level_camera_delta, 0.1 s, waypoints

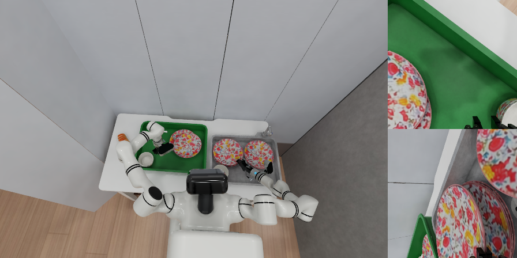R 300 1341 442, -53 51 68, 31 86 -40, 2. L -219 1298 493, -4 100 -4, -83 -6 -55, 19. Camera 1435, 0 89 46, 100 0 0

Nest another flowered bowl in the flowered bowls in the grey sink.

R500500500500500500498 L458512504488508520499
